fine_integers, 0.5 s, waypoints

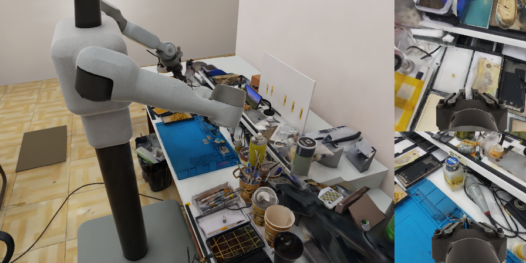R 491 153 62, 40 41 -82, 71 -70 0, 7. L 459 579 81, 41 12 -91, 28 -96 0, 15. Camera 21 -927 852, 26 78 -57, 95 -32 -1
49102,15343,6165,-25762,-10787,-8079,724,45858,57940,8100,-29785,-4265,-6614,1525

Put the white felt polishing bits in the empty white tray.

40080,-2039,7187,-25790,-10754,-8125,344,45850,57957,8097,-29785,-4264,-6618,1634
